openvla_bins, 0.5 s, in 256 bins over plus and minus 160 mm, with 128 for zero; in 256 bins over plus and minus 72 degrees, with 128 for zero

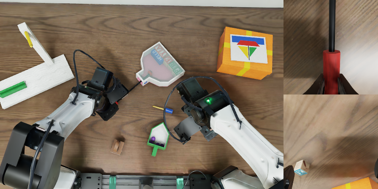R 204 87 804, 22 20 95, -59 -75 29, 90. L -121 49 890, 15 18 97, 69 69 -23, 16. Camera 892, 2 -33 -95

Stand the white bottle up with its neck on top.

44 67 158 125 130 126 237 95 152 119 128 130 132 0
